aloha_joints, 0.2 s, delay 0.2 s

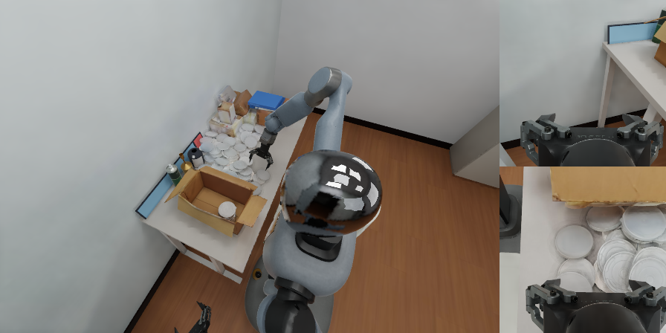R joints -80 -37 -2 103 46 22 -31, 325 -438 103, 14 33 -93, 99 -10 12, 103. L joints 108 -80 -72 -136 -13 35 44, 306 318 113, 78 -23 -57, -28 -96 1, 103. Camera 78 240 1071, 24 -55 -80, -92 -40 0
[1.887, -1.400, -1.262, -2.377, -0.234, 0.607, 0.774, 1.00, -1.391, -0.644, -0.028, 1.801, 0.801, 0.386, -0.547, 1.00]

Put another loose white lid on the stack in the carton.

[1.887, -1.400, -1.262, -2.377, -0.234, 0.607, 0.774, 1.00, -1.369, -0.560, -0.176, 1.760, 0.716, 0.454, -0.475, 1.00]
